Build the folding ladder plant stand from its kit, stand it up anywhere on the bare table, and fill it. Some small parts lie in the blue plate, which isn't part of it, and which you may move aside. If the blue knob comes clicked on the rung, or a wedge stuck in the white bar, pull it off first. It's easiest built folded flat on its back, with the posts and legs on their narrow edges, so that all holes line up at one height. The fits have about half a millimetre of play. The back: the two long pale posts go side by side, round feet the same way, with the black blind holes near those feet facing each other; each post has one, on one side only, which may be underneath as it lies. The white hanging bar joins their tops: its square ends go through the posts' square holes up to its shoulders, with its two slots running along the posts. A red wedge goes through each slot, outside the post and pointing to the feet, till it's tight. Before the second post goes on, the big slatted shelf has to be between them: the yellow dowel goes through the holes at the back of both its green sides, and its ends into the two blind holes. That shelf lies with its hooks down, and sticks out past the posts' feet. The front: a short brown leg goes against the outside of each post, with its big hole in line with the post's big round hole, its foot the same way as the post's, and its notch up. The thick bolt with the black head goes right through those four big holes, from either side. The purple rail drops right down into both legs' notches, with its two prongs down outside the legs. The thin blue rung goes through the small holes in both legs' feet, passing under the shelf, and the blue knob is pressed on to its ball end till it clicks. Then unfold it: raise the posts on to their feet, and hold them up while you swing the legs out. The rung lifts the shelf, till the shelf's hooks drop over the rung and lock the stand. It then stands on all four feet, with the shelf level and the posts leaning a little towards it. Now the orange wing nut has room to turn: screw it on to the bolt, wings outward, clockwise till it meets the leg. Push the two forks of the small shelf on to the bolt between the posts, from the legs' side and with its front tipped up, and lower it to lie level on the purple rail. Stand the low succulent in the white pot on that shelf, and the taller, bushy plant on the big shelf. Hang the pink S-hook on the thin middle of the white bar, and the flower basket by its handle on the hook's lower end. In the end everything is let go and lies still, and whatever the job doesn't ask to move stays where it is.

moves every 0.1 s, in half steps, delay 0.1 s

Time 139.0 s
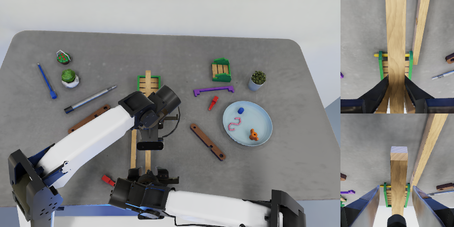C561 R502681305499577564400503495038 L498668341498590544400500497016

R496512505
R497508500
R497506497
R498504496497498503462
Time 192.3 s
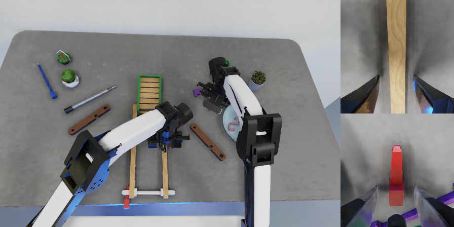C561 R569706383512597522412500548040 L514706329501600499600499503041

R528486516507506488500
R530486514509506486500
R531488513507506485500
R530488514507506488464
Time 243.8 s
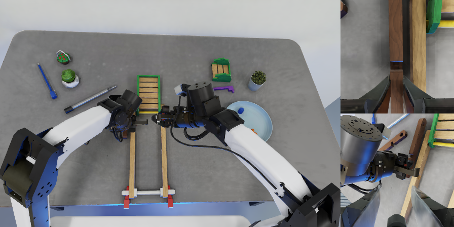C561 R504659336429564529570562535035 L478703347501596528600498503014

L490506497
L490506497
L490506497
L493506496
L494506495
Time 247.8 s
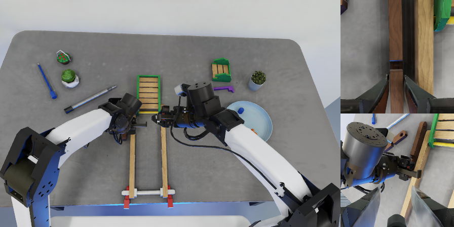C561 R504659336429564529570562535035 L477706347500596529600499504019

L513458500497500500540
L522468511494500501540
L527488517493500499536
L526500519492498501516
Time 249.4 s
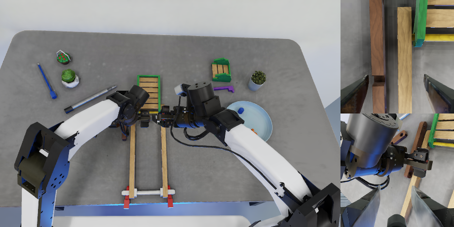C561 R504659336429564529570562535035 L483703352500596527600499504067

L502522501
L502514501
L502508501498500499460
L500504500498500499460
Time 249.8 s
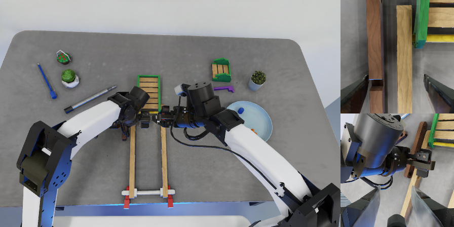C561 R504659336429564529570562535035 L483706352500596527600499504061

L501504498498500499460
L501504498500500500465
L501504498499500502470
L501504498499500502470
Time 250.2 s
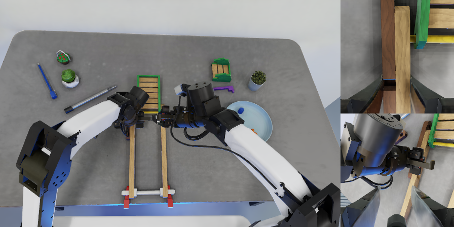C561 R504659336429564529570562535035 L483706352500596527600499504030

L500504497499500502470
L500504497
L501504498
L501504498
L501504498
L500504497
L500504497
L501504498
L501504498
L500504497
L500504497
L500504497
L501504498
L500504497
L504504498
L508504499
L508504499498502499530
L507504498498500499530
L507504498498500499526
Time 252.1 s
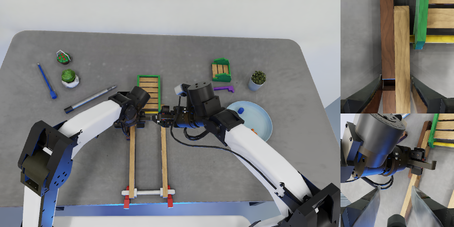C561 R504659336429564529570562535035 L483706352499596526600500504043

L503502500500500500507
hold
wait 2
L501482496
L501464490
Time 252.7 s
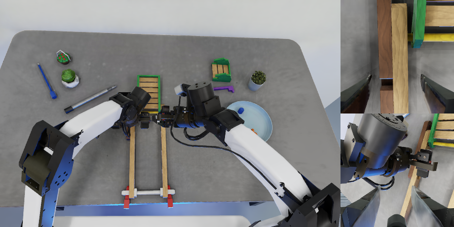C561 R504659336429564529570562535035 L484706352499597526600500504059

L502448486
L500444484
L482460487501508498490
L464472493504518498490
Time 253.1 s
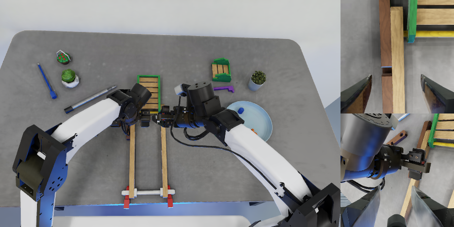C561 R504659336429564529570562535035 L484698350500596527600499503057

L446488502507530498494
L440496510511538496500
L437500510512542495500
L437498513512544495500
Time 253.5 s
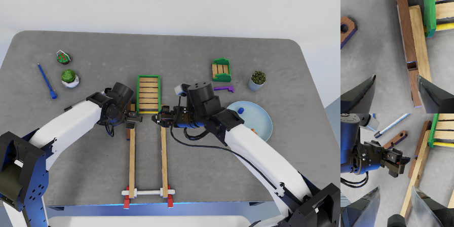C561 R504659336429564529570562535035 L473696349506595530599498486050

L440496512512546495500
L440496512514546496500
L440496510515546494500
L441496511514546493500
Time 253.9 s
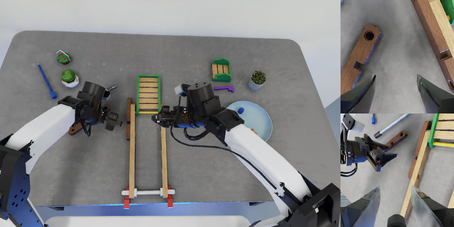C561 R504659336429564529570562535035 L459697351516593533593497462050

L445496509512546495500
L454496506512542495500
L466496503509534495500
L475494502509528495500
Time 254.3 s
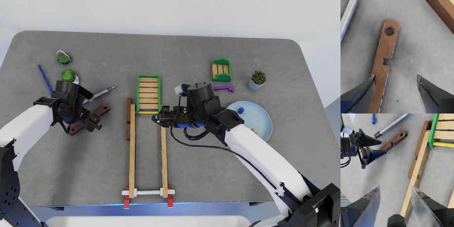C561 R504659336429564529570562535035 L447697353526590534581498442050

L480496502507524495500
L483498502504520495500
L487498500504516495500
L492496501504514495500
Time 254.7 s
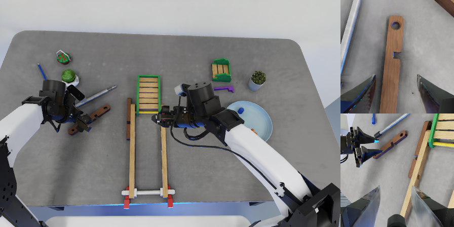C561 R504659336429564529570562535035 L442698353531589533574499432050

L497494500502510494500
L497496500501510496500
L494494501502510494500
L492496501504510495500
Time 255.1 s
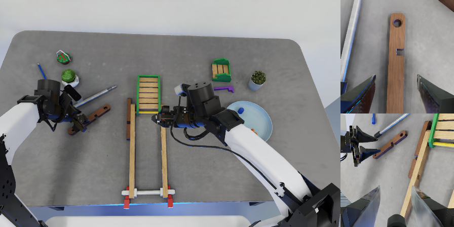C561 R504659336429564529570562535035 L440698353533588532570500428050

L496496499502508494500
L503496500501506496500
L506494499501504496500
L506494499
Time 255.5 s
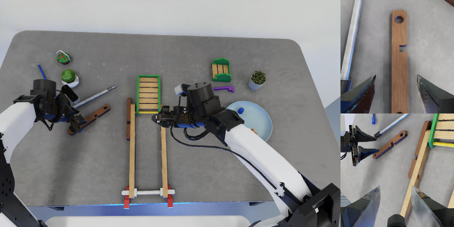C561 R504659336429564529570562535036 L438698354535588532568500426050

L507494498
L507494498
L507494498
L506494499
L506494499
L506496499
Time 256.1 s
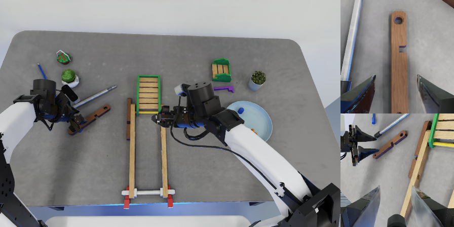C561 R504659336429564529570562535036 L439697354535588532567500426050

L504496498
L504496498
L504496498
L504498498
L504498498
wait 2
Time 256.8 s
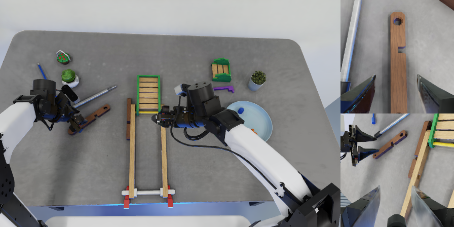C561 R504659336429564529570562535036 L439697353536588532567500426050

hold
hold
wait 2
L508514506
L514528512
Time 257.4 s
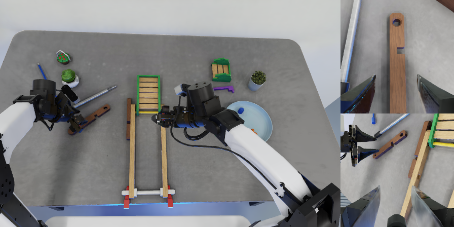C561 R504659336429564529570562535036 L439697353537587532567500426050

L518538515
L517538517
L514532517
L511530515
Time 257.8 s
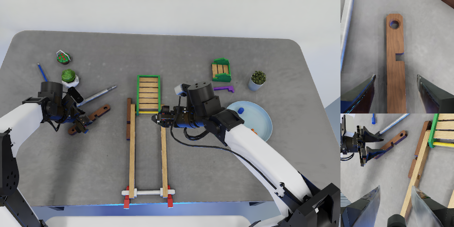C561 R504659336429564529570562535036 L443703356538587532566499425050

L507524511
L505522509
L502514507499498502494
L502508504499498502494
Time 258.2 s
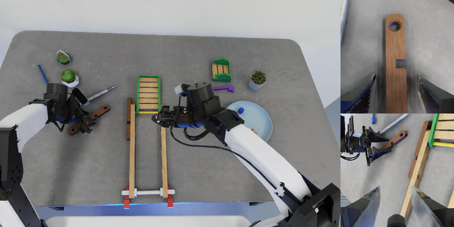C561 R504659336429564529570562535036 L444707357538587532566499425049

L499504502
L499502502
hold
L499504502
L499504502500500503460
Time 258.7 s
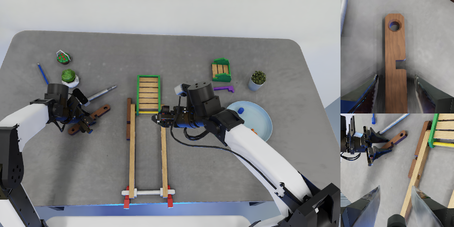C561 R504659336429564529570562535036 L444708357538587532566499425044

L499502502500500503460
L499502502499500502469
L499504502499498502477
L499504502499498502476
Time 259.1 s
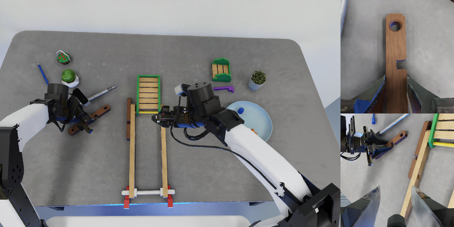C561 R504659336429564529570562535036 L444708357538587532566499425024

L499502502500500503476
L499486502
L499470502
L499454502
L499450502
L500470500
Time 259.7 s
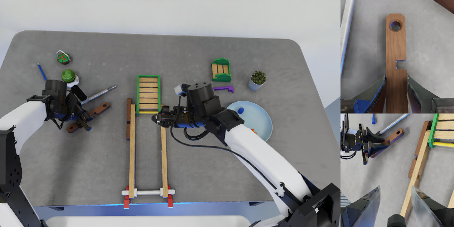C561 R504659336429564529570562535036 L444702357538587532566499425024

L500490500
hold
hold
hold
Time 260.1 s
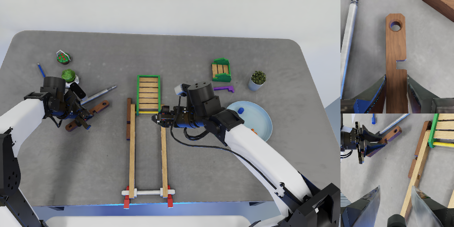C561 R504659336429564529570562535036 L444699357537587532566499425024

hold
hold
hold
hold
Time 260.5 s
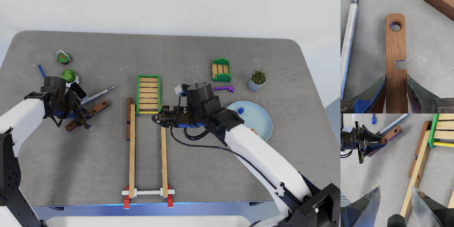C561 R504659336429564529570562535036 L444699357537587532566500425024

R499500502507498495500 L513486490497502497490
R497500500514494493500 L527472481494504495490
R497500500520490488500 L540454471494506492490
R496498502526488488500 L549446466492508491490
R496500502525490489500 L547450466491506489490
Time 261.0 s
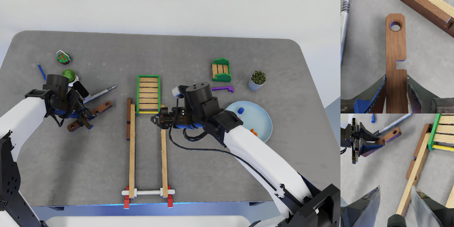C561 R504660336431565531571556542036 L449694354539588528564496423024

R495500503525490489500 L548452465491506489490
R496498505526490488500 L548450462488506490490
R495498503527488486500 L553446461489508488490
R495498503527488486500 L552444460489508488490
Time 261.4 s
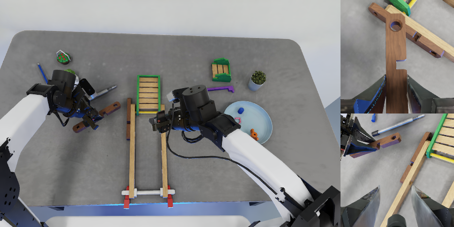C561 R503660335433565536572544554036 L458685348544587521560489421024

R495500503527488486500 L552446460488508490490
R496498505526488488500 L551444461488508490490
R495498503527488486500 L550446459488508490490
R495498503531488484500 L550446459488508490490
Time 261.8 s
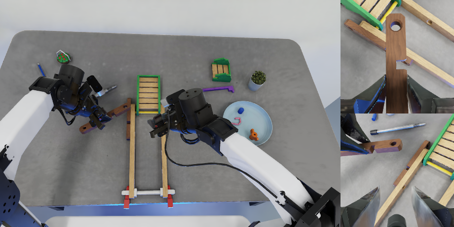C561 R502660335435565540570529566036 L467674342549586514555481418024

R495498503526488488500 L540456465491506492490
R496496505529488488500 L530466473494504492490
R495496503534486484500 L525470476492504494490
R490496502538482482500 L518478484495502493490
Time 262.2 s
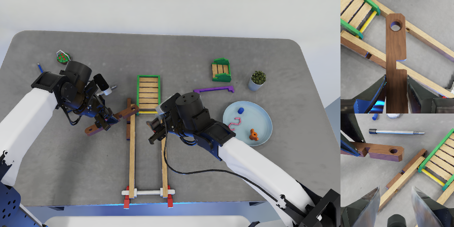C561 R501661335437563546566512575036 L474667337553585508551476417024

R491496505539482481500 L511488491
R492496504539482481500 L504498495
R492496504539484481500 L503498497
R492494504539484481500 L503498497
